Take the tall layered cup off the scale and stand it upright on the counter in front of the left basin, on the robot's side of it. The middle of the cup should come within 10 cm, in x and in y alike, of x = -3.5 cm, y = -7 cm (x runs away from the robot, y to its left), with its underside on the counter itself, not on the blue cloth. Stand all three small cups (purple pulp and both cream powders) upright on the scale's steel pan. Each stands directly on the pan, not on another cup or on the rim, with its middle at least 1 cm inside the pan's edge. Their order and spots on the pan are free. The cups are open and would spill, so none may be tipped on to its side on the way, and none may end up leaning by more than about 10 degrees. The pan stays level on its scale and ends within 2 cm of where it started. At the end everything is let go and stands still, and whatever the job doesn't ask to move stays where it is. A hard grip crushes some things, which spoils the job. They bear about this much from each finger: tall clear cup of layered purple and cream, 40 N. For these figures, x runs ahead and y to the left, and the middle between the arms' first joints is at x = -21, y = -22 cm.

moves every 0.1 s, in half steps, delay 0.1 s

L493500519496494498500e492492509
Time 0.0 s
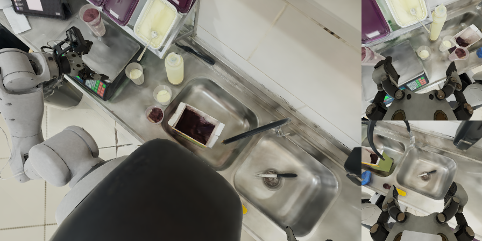C580 R604674189527556578595500468121e523675116 L435668332572558538546502411121e375670245

L477502571489478494500e472468535
L451506638483458493500e451438566
L424514687486444499500e447416591
L409514703495440507500e459408599
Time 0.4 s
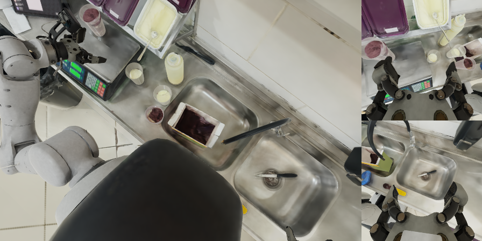C580 R604674189527556578595500468121e523675116 L426667358562558553569493428121e370662254

L411512681503448513500e474418589
L436506619505466512500e489444560
L473504548501486507500e497476527
L492504509
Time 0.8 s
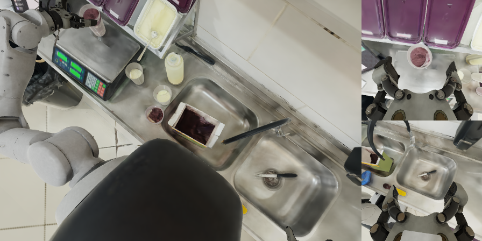C580 R604674189527556578595500468121e523675116 L413668384542560568585499448121e366650267

hold
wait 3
L504510507500500500494
L507520515500500500494
L509524516
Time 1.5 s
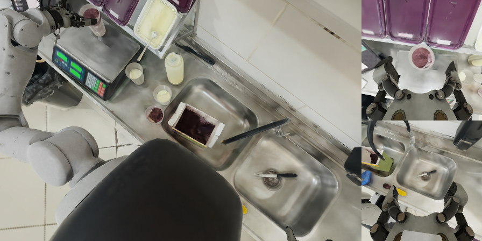C580 R604674189527556578595500468121e523675116 L414671385542561568585500448116e366649268

L509524516
L506516513
L506516513
L509518516
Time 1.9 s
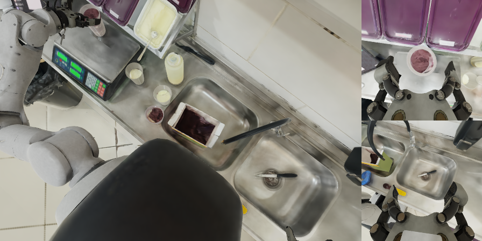C580 R604674189527556578595500468121e523675116 L415674388542561568585499448115e366649270

L509522516
L507520515
L506518513
L506514510502500499492
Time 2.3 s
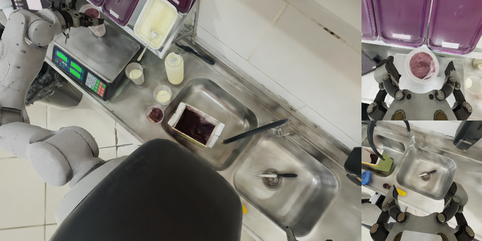C580 R604674189527556578595500468121e523675116 L417679391542561568585499448115e367648272

L504510507502500499492
L501506504500500500484
L501500502500500500484
L501498502500500500484
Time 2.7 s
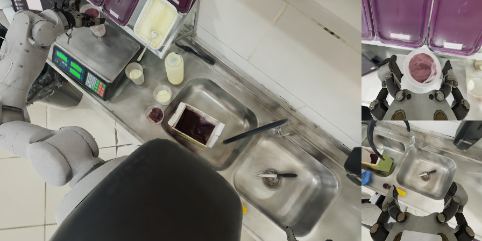C580 R604674189527556578595500468121e523675116 L417680392542560568585499448097e367648273

L501498502500500500484
L501498502500500500484
L500498500502500499484
L500498500502500499492
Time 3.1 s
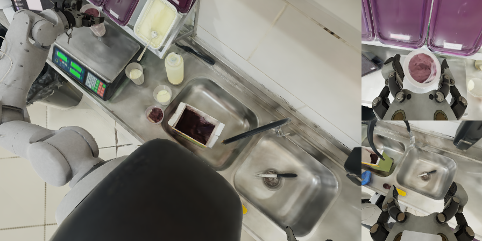C580 R604674189527556578595500468121e523675116 L417680392542560568585499448091e367648274

L500500500500500500492
L500494500500500500492
L500488500
L498482491
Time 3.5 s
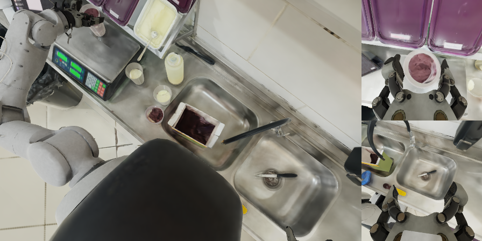C580 R604674189527556578595500468121e523675116 L417680391542561567585499448091e367648273

L494476484
L492476478
L492476478
L493478480
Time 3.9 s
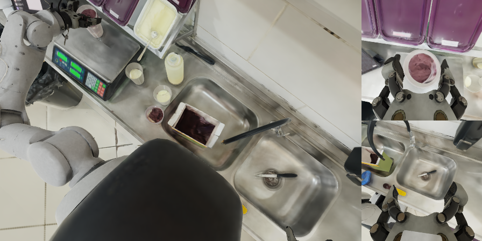C580 R604674189527556578595500468121e523675116 L415677387541561567586499448091e366649270

L495484488
L499492496
L501494502
L501494502
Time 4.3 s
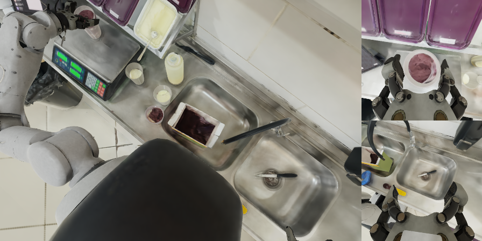C580 R604674189527556578595500468121e523675116 L414675386542561568585499448091e366650268

L501494502
L501494502
L501496502
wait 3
L512494490500506500490e497496497
L545484461500522500490e494488490
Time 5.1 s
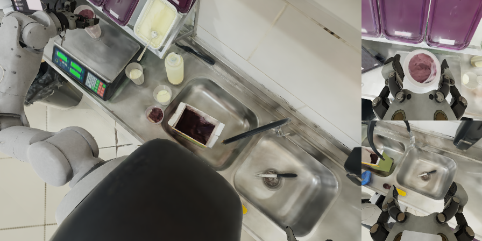C580 R604674189527556578595500468121e523675116 L415674385543560567585499447091e365649268

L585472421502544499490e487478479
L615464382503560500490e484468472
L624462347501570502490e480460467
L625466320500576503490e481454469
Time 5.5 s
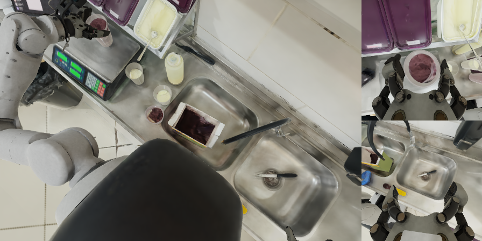C580 R604674189527556578595500468121e523675116 L438666363568558546556500417082e363643264

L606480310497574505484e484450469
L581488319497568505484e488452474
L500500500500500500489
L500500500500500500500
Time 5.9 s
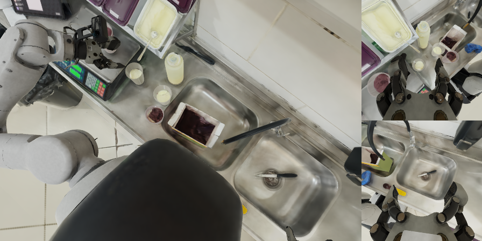C580 R604674189527556578595500468121e523675116 L453662337579559520524500403065e360636259

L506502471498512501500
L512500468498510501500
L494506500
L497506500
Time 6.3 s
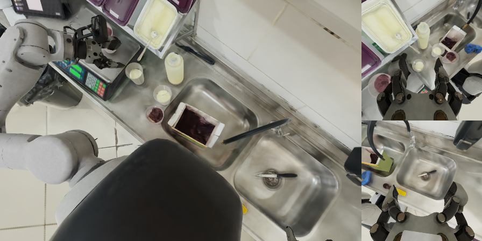C580 R604674189527556578595500468121e523675116 L454661333579559515519500402065e360636260

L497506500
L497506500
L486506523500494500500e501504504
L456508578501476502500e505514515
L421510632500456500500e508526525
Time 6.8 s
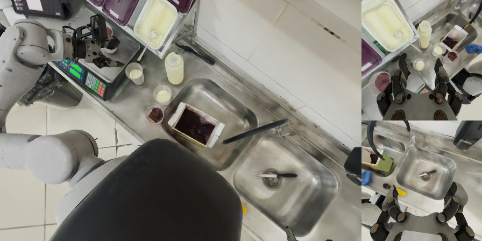C580 R604674189527556578595500468121e523675116 L450662340577560521526500403065e361637261

L397514653500448500500e512530532
L397516637499450498500e513528531
L428512591499466498500e510518523
L471504536499486498500e505508512
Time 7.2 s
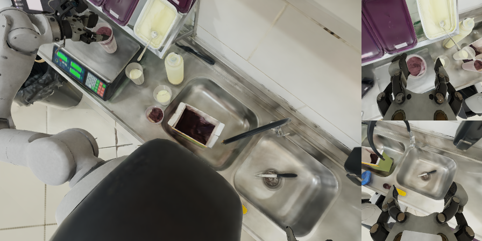C580 R604674189527556578595500468121e523675116 L431666366567560545556500417065e362641265

L495500510
hold
hold
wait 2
L500500500500500500540
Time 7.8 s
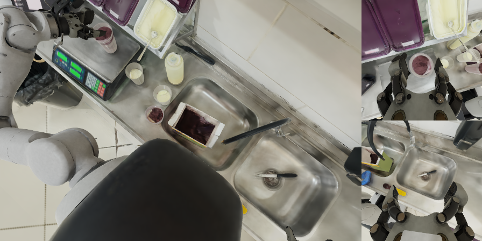C580 R604674189527556578595500468121e523675116 L431666367566560545557499418065e363642266

L500500500500500500540
L500500500500500500538
L500500500500500500519
L500500500500500500508
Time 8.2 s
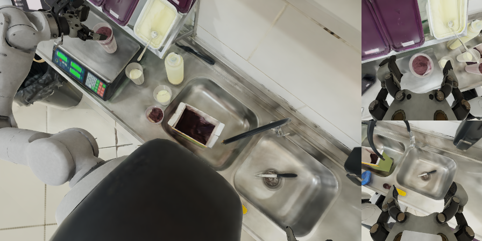C580 R604674189527556578595500468121e523675116 L431666367566560545557499418113e363642266

hold
hold
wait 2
L501512502
L504524502
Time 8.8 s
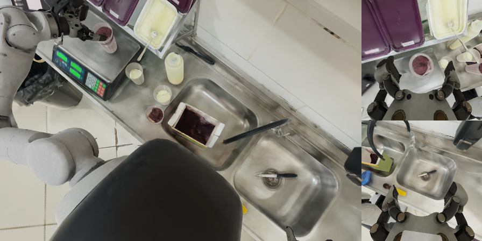C580 R604674189527556578595500468121e523675116 L431666367566560545557499418114e363642266

L503530500
L501530502
L501522502e505520503
L501522502e508522503
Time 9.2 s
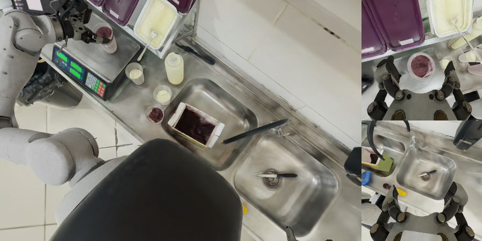C580 R604674189527556578595500468121e523675116 L431672368566560545557499418114e363643266

L504520502
L503522500
L503522500
L501520502
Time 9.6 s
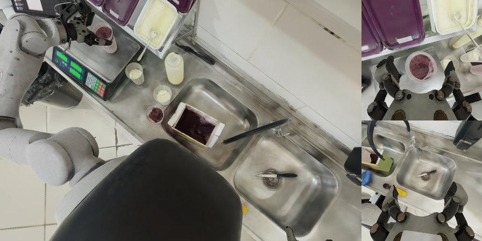C580 R604674189527556578595500468121e523675116 L432676368566560545557499418114e364646266

L501518502
L500512500
L500510500498502501492
L500510500500502500492
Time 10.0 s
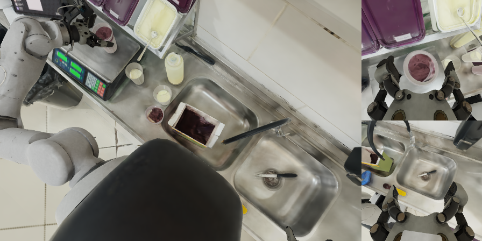C580 R604674189527556578595500468121e523675116 L432679368566560545557499417112e364646266

L501508502500500500495
L500504500500500500460
L500500500500500500460
L500500500500500500468
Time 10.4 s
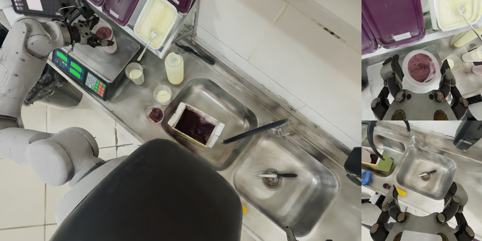C580 R604674189527556578595500468121e523675116 L432679368566560545556499417089e364646266

L500500500500500500475
L500500500500500500475
L500500500500500500475
L500488497
L500476494
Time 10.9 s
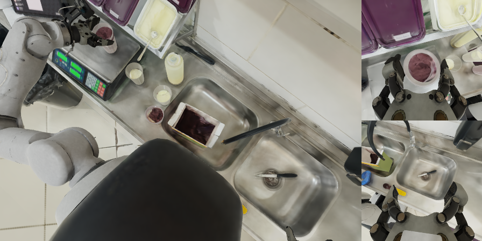C580 R604674189527556578595500468121e523675116 L432679368566561544556499417089e364646266

L503466495
L503466497
L502480499
L500490500
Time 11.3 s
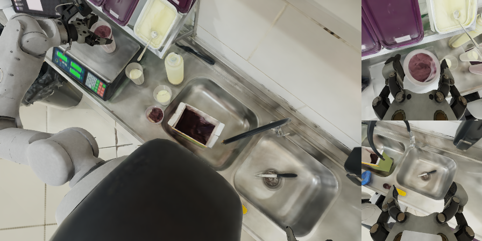C580 R604674189527556578595500468121e523675116 L432675367566560544556499417089e364646266

L503494500
L501494502
L501494502
L501494502
L501494502
hold
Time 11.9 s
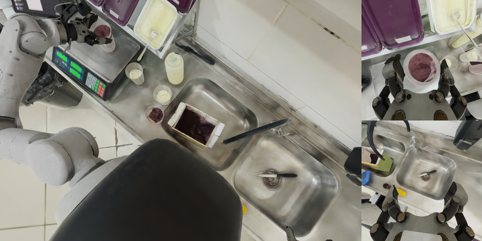C580 R604674189527556578595500468121e523675116 L432674367566560545557499418089e364645266

hold
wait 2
L522490476500510500490e496492495
L568466414503536500490e490474485
L614446338503564500490e482452476
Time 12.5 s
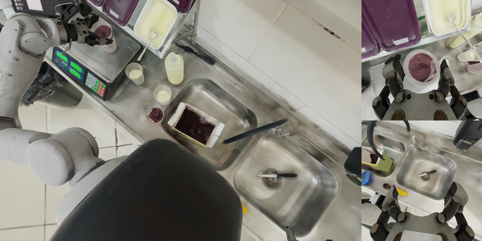C580 R604674189527556578595500468121e523675116 L438671360571559538547499412089e363642264

L626446288501580502490e482438473
L602466285498576504490e486438478
L559484345497552505490e490454485
L519498433498520504490e496478493
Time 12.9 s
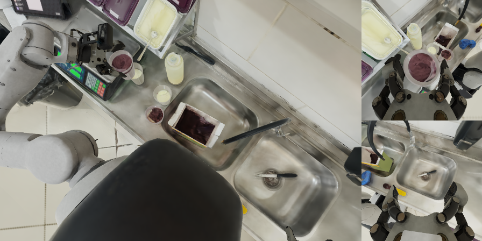C580 R604674189527556578595500468121e523675116 L459662320580560498499499400089e360634261

L501502489
L497502503
hold
hold
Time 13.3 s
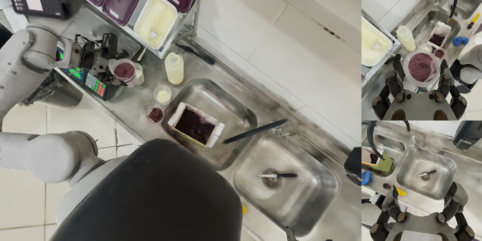C580 R604674189527556578595500468121e523675116 L459662319580560497497499400089e360632261

L506504500500502500490e501498507
L523510496499506498490e504498523
L550518488497512497490e508498543
L574526478496518495490e515496566
L593534464498526494490e524492582
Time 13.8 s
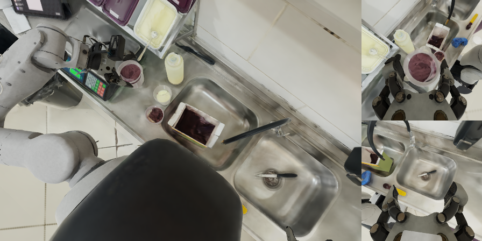C580 R604674189527556578595500468121e523675116 L468665317581559491490499401089e362631269

L604544449499532496490e533488596
L607550431499536496490e545482604
L601556412500542497490e558476606
L588564397502546499490e569468607
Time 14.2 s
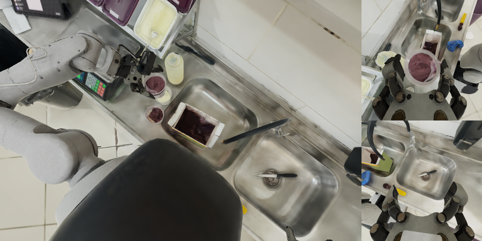C580 R604674189527556578595500468121e523675116 L489674304578555472466500406089e371627287

L569568384503548500490e579462601
L543574378503550503490e586458590
L517574376503550503490e592454579
L490572384505552506490e596444568
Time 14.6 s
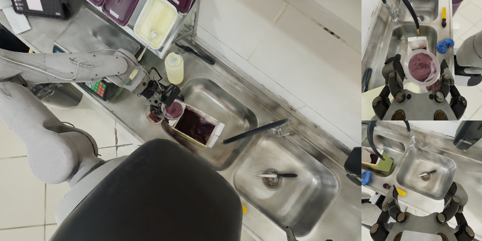C580 R604674189527556578595500468121e523675116 L500688281565556449437503423089e386620305

L466566394504550507490e594446553
L452558412502544506490e587452539
L443550431501540507490e576458527
L443538449499534508490e563464517
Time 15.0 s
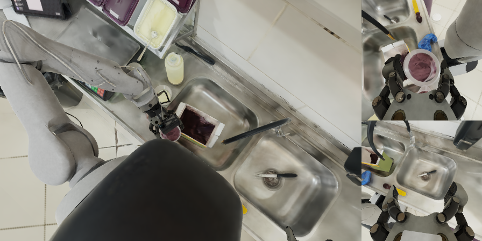C580 R604674189527556578595500468121e523675116 L491699262544558432415502447089e403611314

L453526467501524507490e546472510
L471516485501512504490e527482503
L488506495e511492501
L494504500
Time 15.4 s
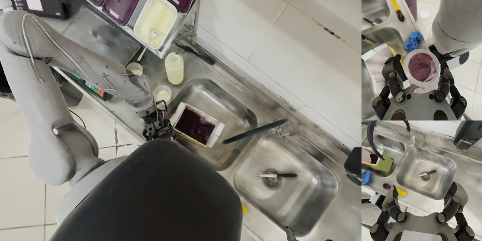C580 R604674189527556578595500468121e523675116 L485702258534559427410499457089e410606316

L498502501
hold
hold
L498512501
L498522501
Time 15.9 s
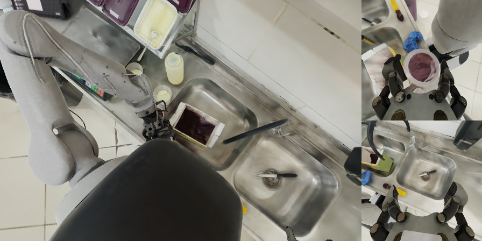C580 R604674189527556578595500468121e523675116 L485703258534559427410500457089e411607316

L497526500
L500522500501502502490
L500516500
L500512500
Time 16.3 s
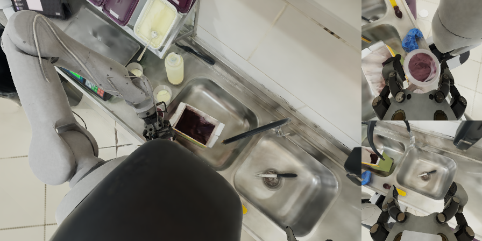C580 R604674189527556578595500468121e523675116 L484707258533560427409499458089e414608317

L500512500
L500506500500500500524
L500502500500500500524
L498502501500500500520
